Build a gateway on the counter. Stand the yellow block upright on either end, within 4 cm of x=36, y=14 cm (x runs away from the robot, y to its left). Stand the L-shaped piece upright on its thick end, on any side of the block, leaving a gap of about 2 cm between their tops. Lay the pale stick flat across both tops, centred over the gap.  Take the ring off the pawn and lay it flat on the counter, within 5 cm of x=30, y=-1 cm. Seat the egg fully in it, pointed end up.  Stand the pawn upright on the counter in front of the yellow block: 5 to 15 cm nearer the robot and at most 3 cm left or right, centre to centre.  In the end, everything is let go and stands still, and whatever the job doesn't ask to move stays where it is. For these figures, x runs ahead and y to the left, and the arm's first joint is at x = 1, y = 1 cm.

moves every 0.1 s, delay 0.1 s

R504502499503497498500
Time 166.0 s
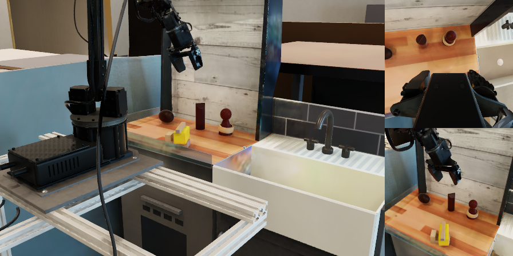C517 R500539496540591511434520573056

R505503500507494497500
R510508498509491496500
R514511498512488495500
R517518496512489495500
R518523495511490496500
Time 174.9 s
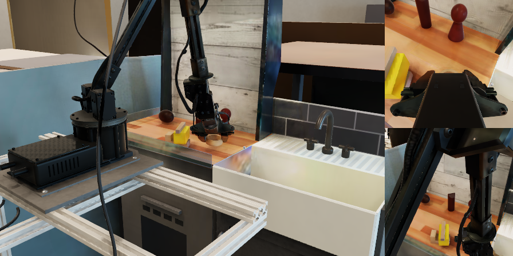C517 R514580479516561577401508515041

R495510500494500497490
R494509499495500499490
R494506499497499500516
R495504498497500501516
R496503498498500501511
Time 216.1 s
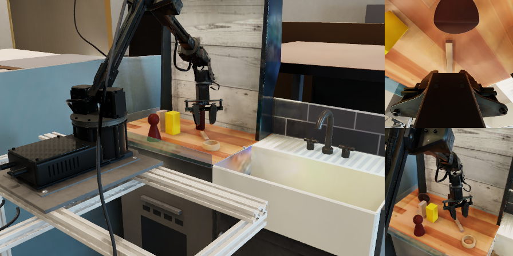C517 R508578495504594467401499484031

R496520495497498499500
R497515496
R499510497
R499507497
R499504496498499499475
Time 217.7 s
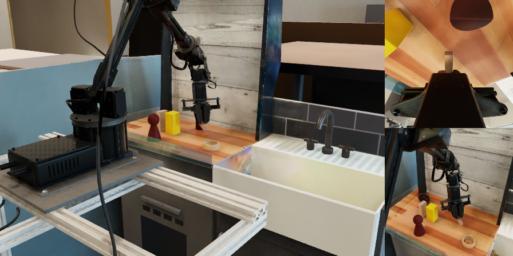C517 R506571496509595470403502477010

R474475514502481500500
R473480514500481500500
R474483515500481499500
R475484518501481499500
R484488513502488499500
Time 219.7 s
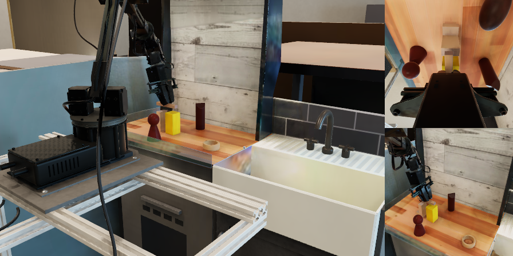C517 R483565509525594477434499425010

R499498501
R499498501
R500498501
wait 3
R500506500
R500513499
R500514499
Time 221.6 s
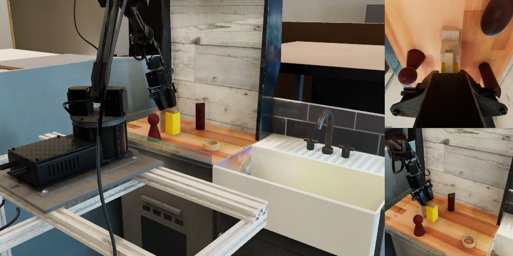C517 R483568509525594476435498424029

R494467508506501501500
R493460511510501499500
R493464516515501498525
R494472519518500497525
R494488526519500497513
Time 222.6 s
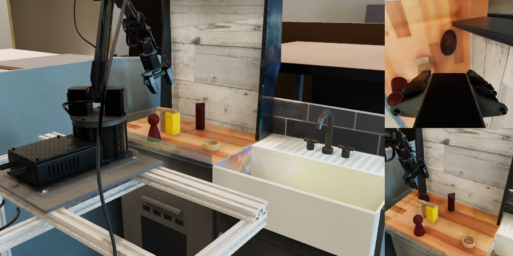C517 R479561527529595513432530433053

R499516507501501501500
R499516508
R500517508
R500516506
R499511505
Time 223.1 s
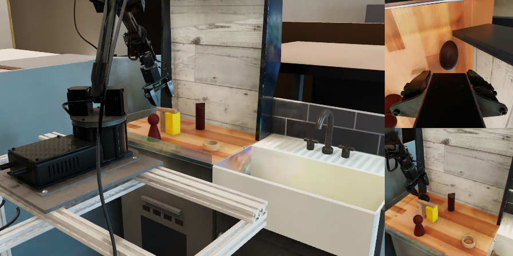C517 R479570530528595513431529434053

R502508503501501500500
R504506503
R504506503501502500500
R505506503
R505506503
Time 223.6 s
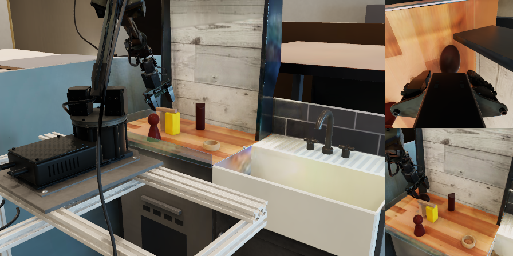C517 R479573530529595513430530435053

R506506502500501500500
R504502502
R503500502
R503500502
R503500501
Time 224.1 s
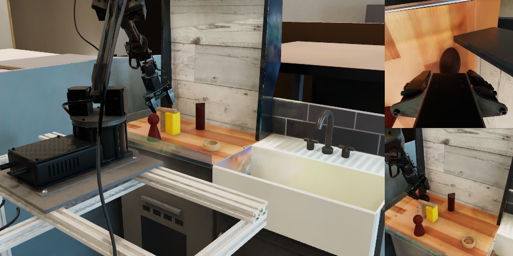C517 R479574531529595513430530435053

R503500501
R503500501
R503500500
R502500500
hold
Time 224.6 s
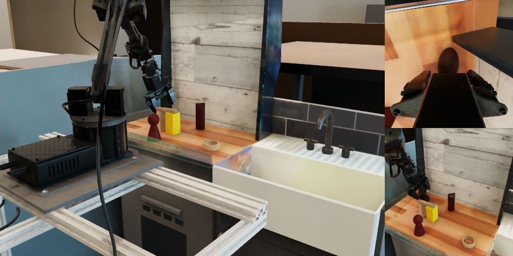C517 R480574531529595513430530435053

hold
hold
R502509502
R505520503
R505521503
R504518501
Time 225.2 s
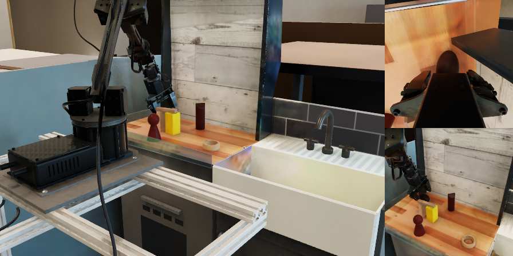C517 R481580532528595512430530435053

R504510502
R502506502
R501503502501500500475
R500501501501500500475
R500500501500500500487
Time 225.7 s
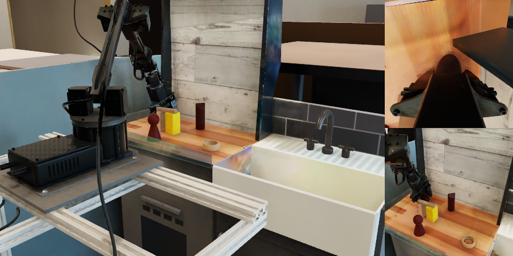C517 R482582533528595513430530436038

R501499501500500500491
R500500500500500500491
R500500500500500500491
R499489498
R498479496498500501490
R502472494504498498490
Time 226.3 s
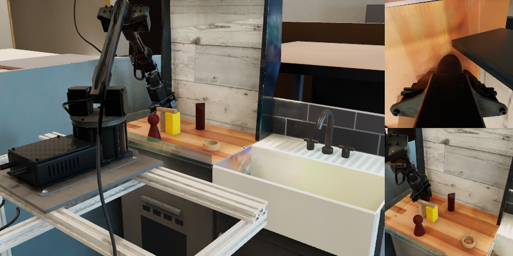C517 R482580532529595512430530435038

R505462495511497495490
R507464491514495494490
R509470487514494494490
R511476481514494496490
R512478480515493498490
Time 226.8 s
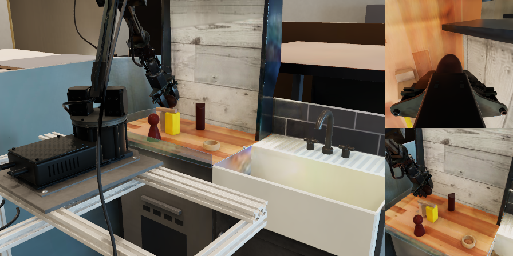C517 R486568526534587537441550437038

R514479477515493500490
R516481475516493501490
R517483473516494504490
R517486472515494506490
R519489471514496508490
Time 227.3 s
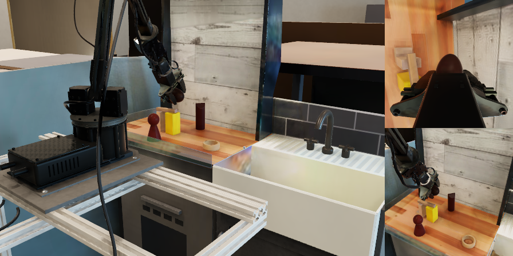C517 R491561515520575564445562444038

R520490471514497510490
R519493471512497512490
R519495472511498513490
R519500473509499514490
R518504473507500516490
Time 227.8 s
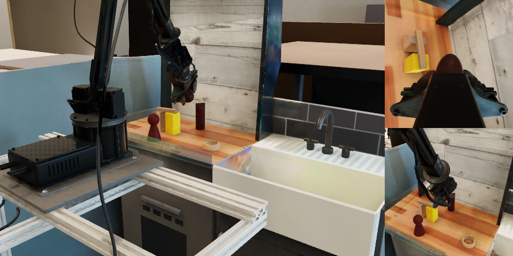C517 R497558504499562578438561451038

R519504475507500517490
R519503478507499516490
R517505478506499516490
R515506478506499517490
R515505481506498517490
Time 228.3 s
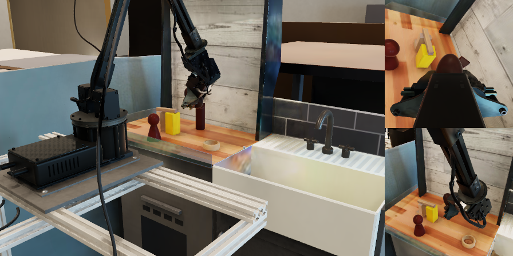C517 R502559493477548585424546453038

R514506482506497516490
R513508482506496516490
R512509482506495516490
R512510483505494516490
R511511483505494516490
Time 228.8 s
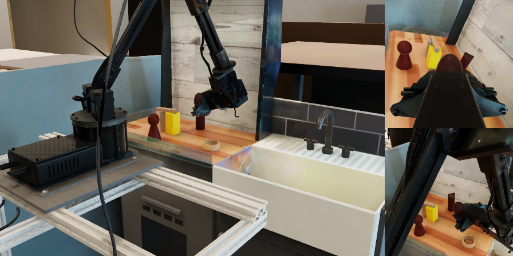C517 R507562485455529585419528448038

R510513484505492515490
R508514485504492514490
R506511491503495508490
R503510494502496506490
R503509495501495506490
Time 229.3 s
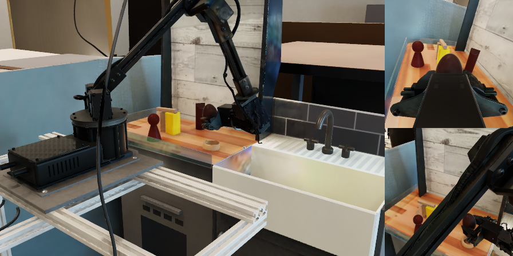C517 R510567479441513580422517440038

R502509495501496506490
R502507496502497504490
R501506497501497503490
R501506498500498503490
R500507499501498503490
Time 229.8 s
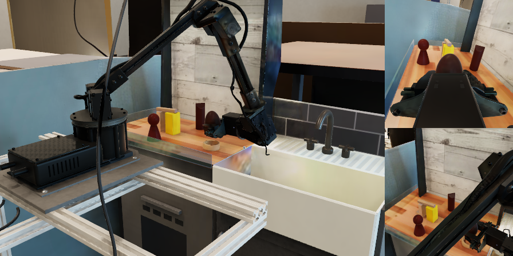C517 R511570478436508577424513436038

R500506499501498503490
R500503499
hold
hold
hold
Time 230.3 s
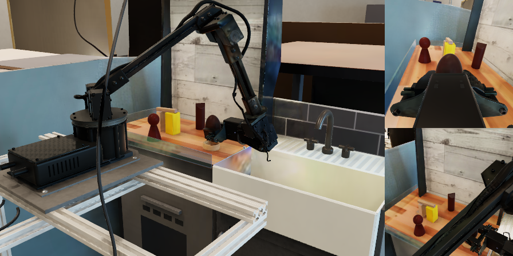C517 R511572477435506576425511435038

hold
hold
R498506503499500503490
R495511506498500506490
R495512505498500506490
R496511502498500505490
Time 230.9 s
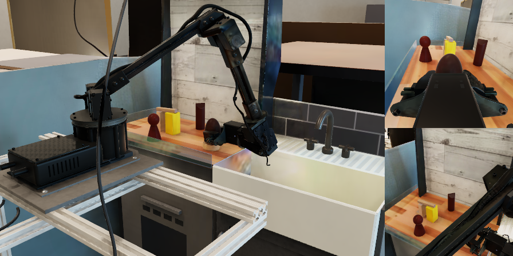C517 R510576477434504575425504434038

R497508503498500504490
R498505503499500503490
R499502503500500501516
R499501503500500500516
R498501503500500500511
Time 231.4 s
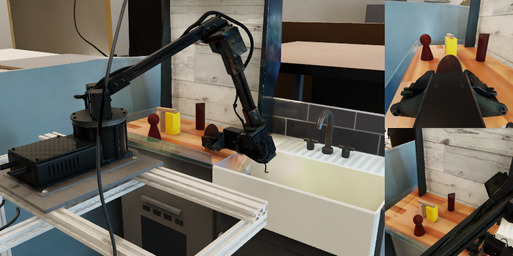C517 R510577477434503575425501434052

R499501503
R499501503
R499501502
hold
R507494493499500499500
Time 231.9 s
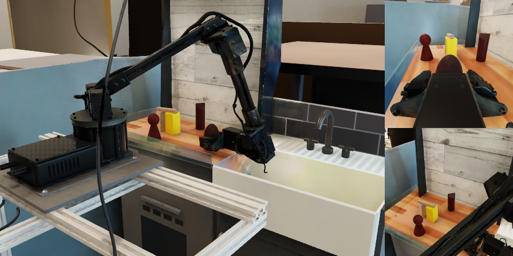C517 R510577478434503575425501434053

R514488485499501497500
R517478478499504497500
R520472472498507497500
R517463473499508495500
R509459476501509495500
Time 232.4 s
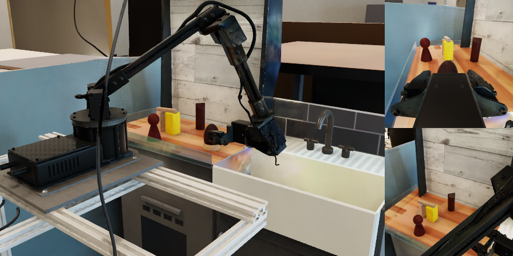C517 R516569470440507579421502439053

R502462481501507496500
R499467485501505496500
R498476489500504497500
R497482491500503498500
R498490494
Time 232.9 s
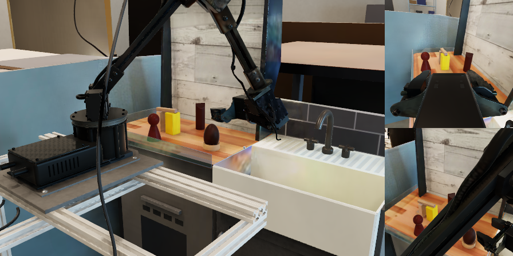C517 R516555465447510584416508446053

R499495496
R499498497
R499498497
R499498497
R499498497
R499499498
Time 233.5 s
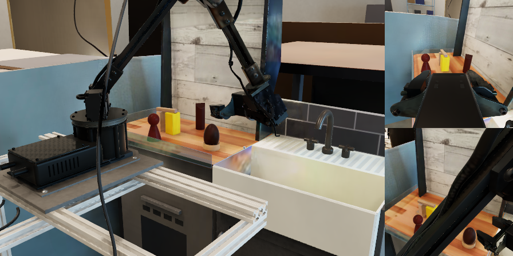C517 R516554464448510585416508447053

hold
hold
hold
hold
hold
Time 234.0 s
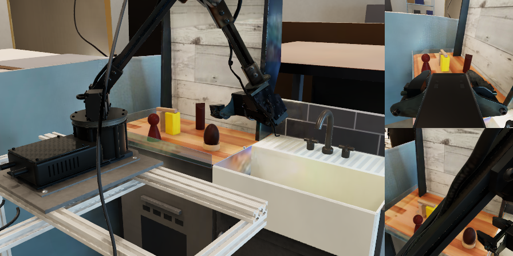C517 R516554464448510585416508447053

hold
hold
hold
hold
hold
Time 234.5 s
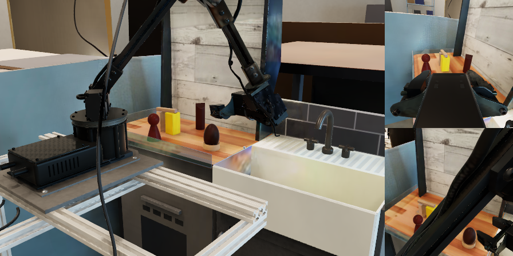C517 R516554464448510585416508447053

hold
hold
hold
hold
hold
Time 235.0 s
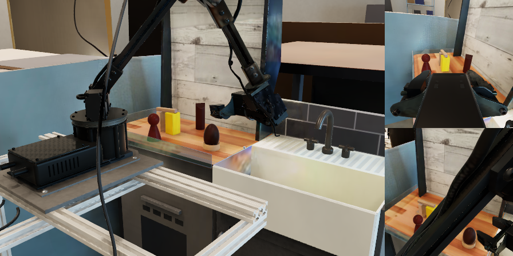C517 R516554464448510585416508447053

done
